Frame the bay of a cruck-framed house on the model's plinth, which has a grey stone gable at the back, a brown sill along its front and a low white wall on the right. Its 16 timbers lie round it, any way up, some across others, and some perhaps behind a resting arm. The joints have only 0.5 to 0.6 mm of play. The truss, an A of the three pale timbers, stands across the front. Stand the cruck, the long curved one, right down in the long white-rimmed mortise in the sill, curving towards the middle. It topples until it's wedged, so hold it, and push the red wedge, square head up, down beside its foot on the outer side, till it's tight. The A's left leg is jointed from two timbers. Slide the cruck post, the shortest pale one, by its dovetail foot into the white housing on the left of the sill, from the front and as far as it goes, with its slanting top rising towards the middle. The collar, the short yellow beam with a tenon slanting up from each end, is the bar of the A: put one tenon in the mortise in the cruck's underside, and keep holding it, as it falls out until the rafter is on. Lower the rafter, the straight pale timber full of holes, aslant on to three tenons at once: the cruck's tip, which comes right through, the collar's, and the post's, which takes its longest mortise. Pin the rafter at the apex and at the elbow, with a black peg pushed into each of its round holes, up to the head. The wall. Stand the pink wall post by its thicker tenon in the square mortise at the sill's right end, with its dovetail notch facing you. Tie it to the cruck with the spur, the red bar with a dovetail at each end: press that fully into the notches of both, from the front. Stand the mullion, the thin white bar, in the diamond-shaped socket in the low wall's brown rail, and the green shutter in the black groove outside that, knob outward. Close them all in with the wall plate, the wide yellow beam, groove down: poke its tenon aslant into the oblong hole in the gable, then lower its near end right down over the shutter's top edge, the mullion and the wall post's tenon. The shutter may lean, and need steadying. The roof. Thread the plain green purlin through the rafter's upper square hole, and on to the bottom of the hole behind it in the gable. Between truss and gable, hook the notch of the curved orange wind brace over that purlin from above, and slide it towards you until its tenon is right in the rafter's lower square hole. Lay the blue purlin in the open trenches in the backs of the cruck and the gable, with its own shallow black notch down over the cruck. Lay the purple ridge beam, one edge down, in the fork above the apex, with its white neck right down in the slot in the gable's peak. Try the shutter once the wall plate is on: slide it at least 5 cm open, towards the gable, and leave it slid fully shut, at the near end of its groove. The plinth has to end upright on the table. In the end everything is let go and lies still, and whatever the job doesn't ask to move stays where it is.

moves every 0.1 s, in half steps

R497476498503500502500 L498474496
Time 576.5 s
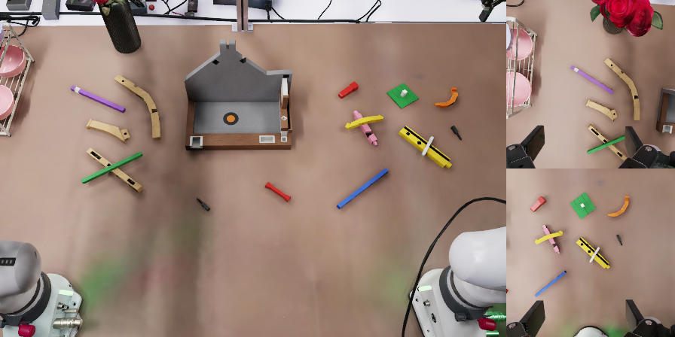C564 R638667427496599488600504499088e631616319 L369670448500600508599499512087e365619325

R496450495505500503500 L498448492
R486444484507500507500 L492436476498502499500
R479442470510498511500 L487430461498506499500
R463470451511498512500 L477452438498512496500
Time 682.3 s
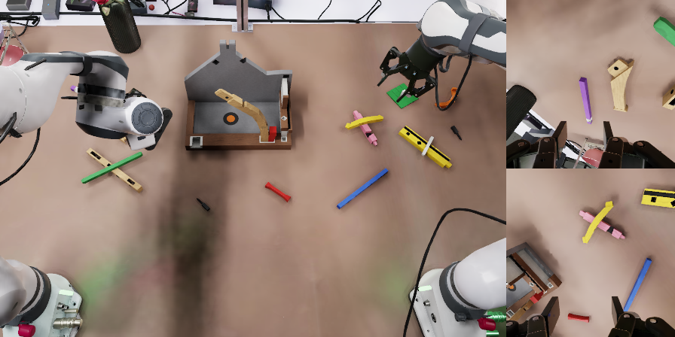C564 R591717418467594494578524443060e630614310 L402747423456572553455534417043e380619318

R578468488513472501500 L431524520474496496500
R564472488511476502500 L444522521479498496500
R569472489512474503500 L448532526476496497500
R572472491513472501500 L449540529473494497500
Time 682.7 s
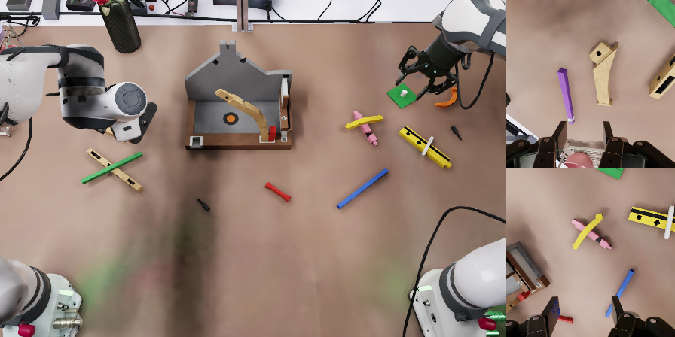C564 R602715417469595494584525452060e632614307 L390751423454578542461524411043e378619321

R582472493514468500500 L448548534469492497500
R561474493513474501500 L465540537478496498500
R564476495513470501500 L472546537478496498500
R566480497516464501500 L479552534476494497500
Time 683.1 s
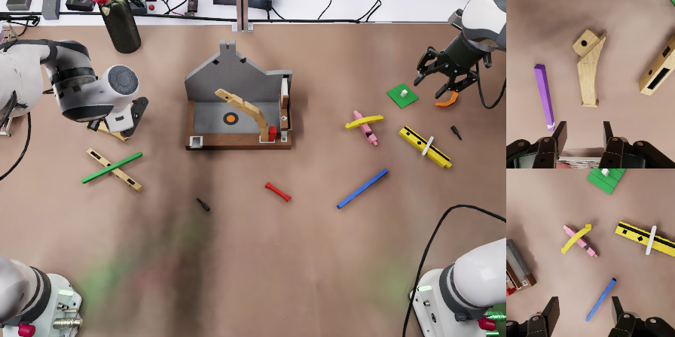C564 R614713417471595495590525463060e634614306 L383757424452584527467512406043e380622327

R565484498516464501500 L484550530476494497500
R560492498517462499500 L485552531479496499500
R550498499517462499500 L486550529486500500500
R540502497517462499500 L492544524489502503500
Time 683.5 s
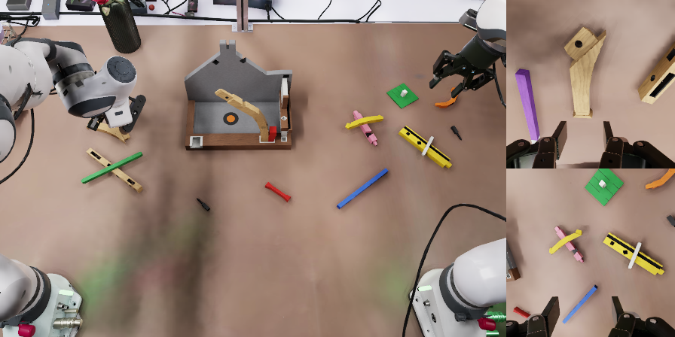C564 R624714417473596496595525480060e635614305 L379765426452586517472504404043e382626334

R523502498514472500500 L499530521493504500500
R513508499513476501500 L507514519496504500500
R504514500513478501500 L509502520498506499500
R503518502514478500500 L509496520498506499500
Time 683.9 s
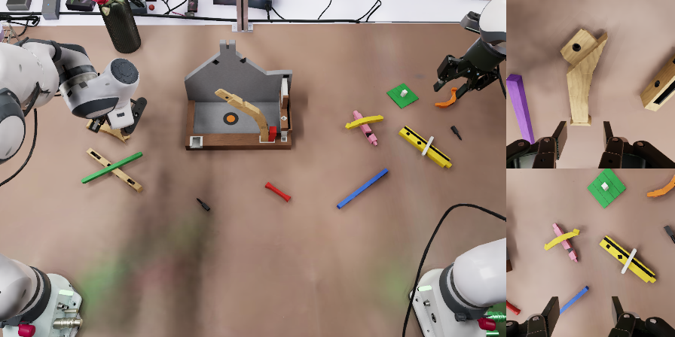C564 R626716417475597496596525490060e636614305 L379769427452586515473502404043e384628337

R503518502514480500500 L507494516498506499500
R503518502512480500500 L507494516498506499500
R502516504512480500500 L504496512
R502516504512480500500 L502498508
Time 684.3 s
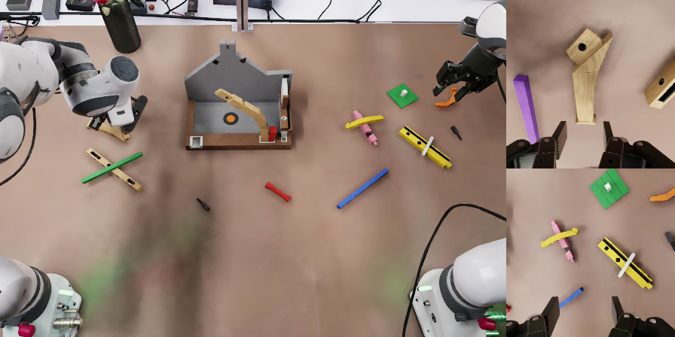C564 R627719416476597496597524497060e636614305 L380768428452586516471502404043e384628337

R503512507512484500500 L502502504
R500508507511488502500 L502504501
R500504507509492501500
R499500506508492503500
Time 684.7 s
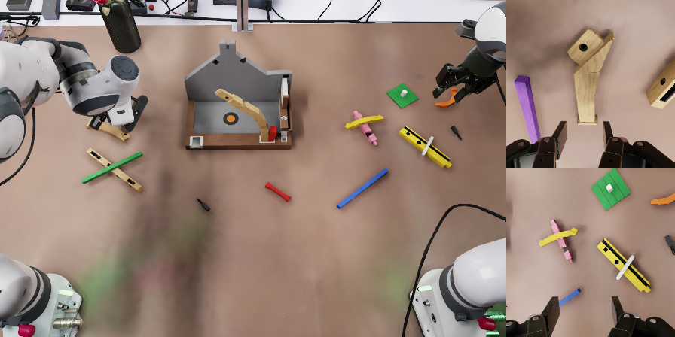C564 R628720416476597497597524501060e636614305 L380768429452586516470501405043e384628338

R499500506508494503500
R499500506508494503500
R497500505506494501500
R494498501
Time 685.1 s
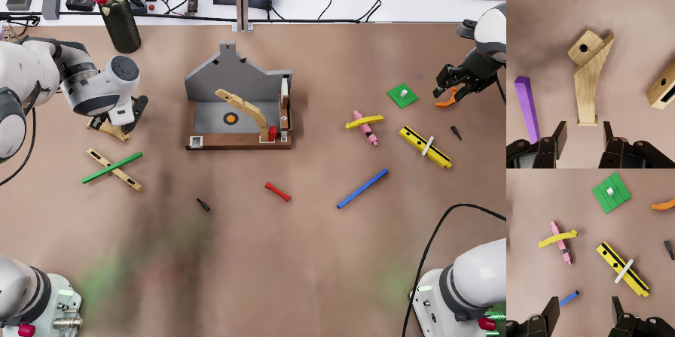C564 R628720417476597499597524504060e636614305 L380768429452586516470501405043e384629338

R494496501
R494494499
R494494499
R494496499
R494496499
R494496499
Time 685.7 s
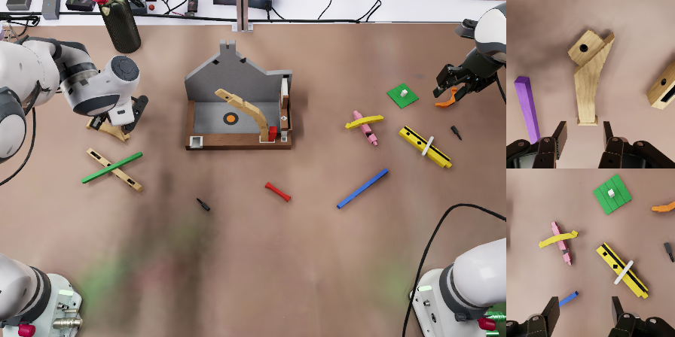C564 R628720418476597499597524505060e636614305 L380768429452586516470501405043e384629338

R494498499
R494498499
R494500499 L494514501500500500513
R496500500 L489530503500500500513
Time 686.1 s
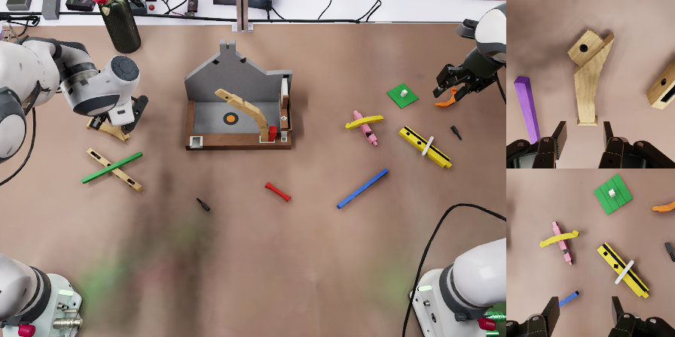C564 R628720417476597500597524505060e636614304 L380768429452586516470501404049e384629338

R496500500 L486542503500500500513
L484548507
L486544510
L487538513
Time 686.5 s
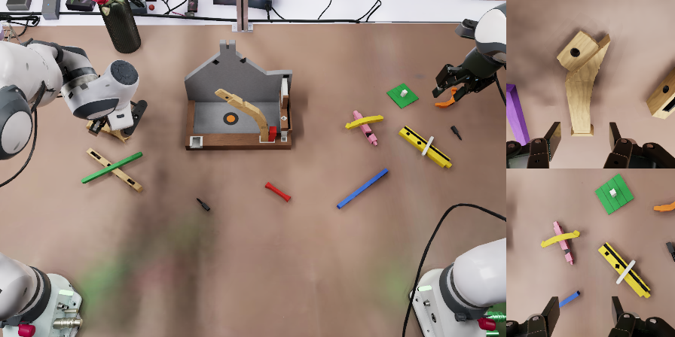C564 R627720417476597500597524505060e636614304 L378774428453587514471499404056e384631341

L490530515
L493520515
L493518515
L491518514
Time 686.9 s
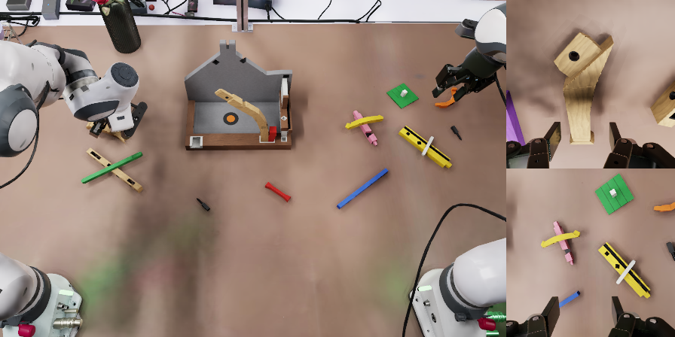C564 R627720417476597500597524505060e636614304 L377777428453587513471499404056e385633343

L491518514506500501500
L493516512506500501500
L493516512506502501500
L493514512506502501500
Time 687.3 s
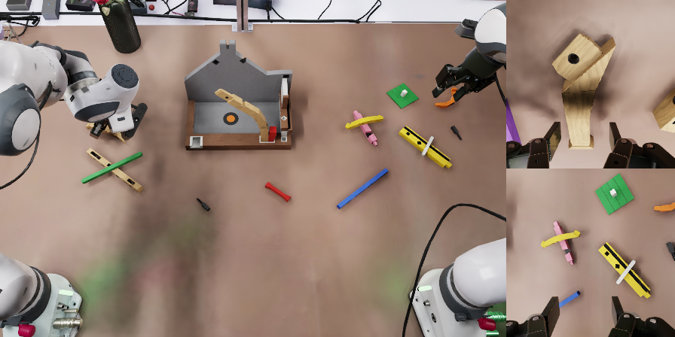C564 R627720417476597500597524505060e636614304 L377779428453587513472499404056e386634344

L493510512506502501500
L491508514506502501500
L493506515506502501500
L494504513506502501500
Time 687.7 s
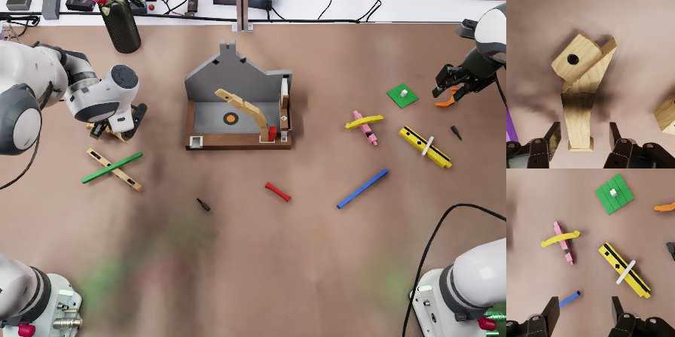C564 R627720417476597500597524505060e636614304 L377779428453587513472499404056e386634345

L494504513506502501500
L495504511506502501500
L494504510506502501500
L496504507
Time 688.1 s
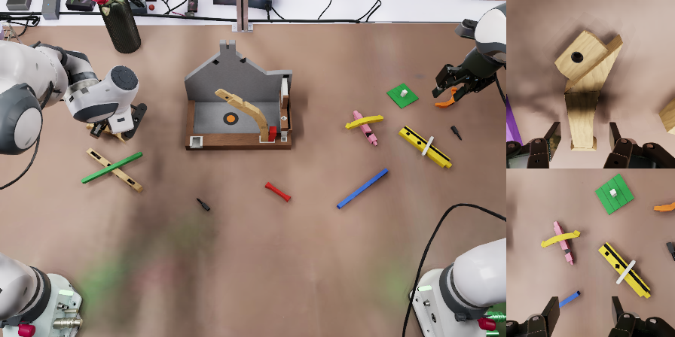C564 R627720417476597500597524505060e636614304 L376780429453587515471501404056e386634345

L498502503
hold
hold
hold
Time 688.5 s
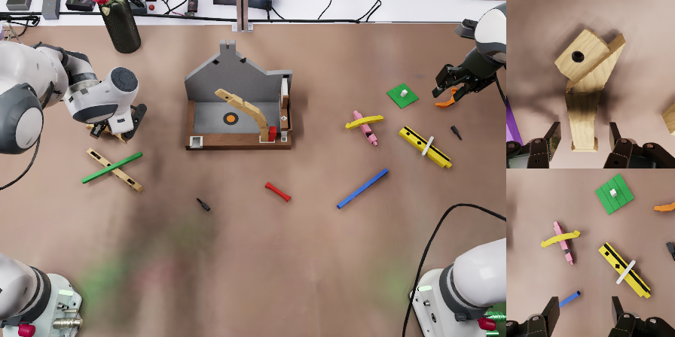C564 R627720417476597500597524505060e636614304 L376780430452587516471502404056e386635345

L500498500500500500460
L500498500500500500460
L500498500500500500460
L500498500500500500460
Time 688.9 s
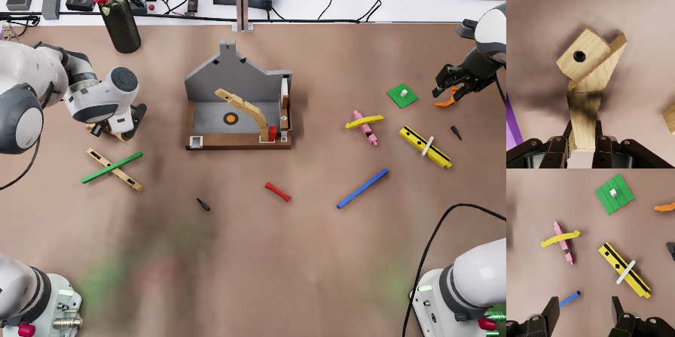C564 R627720417476597500597524505060e636614304 L376780430452587516471502404024e386635345

L501498498500500500475
L501498498500500500476
L501498498500500500476
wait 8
R494474501500498504500 L501482498
R488448500499494509500 L501468498
R468432501499490513500 L499452497
